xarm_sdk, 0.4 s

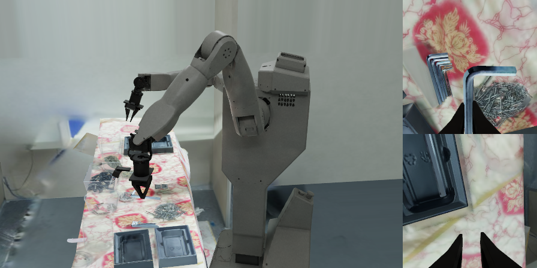R 668 -99 130, 30 17 -94, 93 15 32, 18. L 337 640 99, 3 -5 -100, 6 -100 5, 8. Base. Head 22 56. Camera -176 2013 866, 20 -92 -34, -98 -21 0
right.set_servo_cartesian([667.9, -99.3, 130.4, 161.2, -6.3, 101.4])
right.set_gripper_position(173)
left.set_servo_cartesian([337.0, 640.0, 98.8, 177.3, -1.3, 3.5])
left.set_gripper_position(76)
base.move(0.0, 0.0, 0.0)
head.move(21.8, 56.3)

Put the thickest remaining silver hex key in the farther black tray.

right.set_servo_cartesian([694.2, -146.5, 129.6, 165.0, -8.5, 96.0])
right.set_gripper_position(169)
left.set_servo_cartesian([350.7, 584.8, 101.6, 177.3, -2.3, -2.8])
left.set_gripper_position(29)
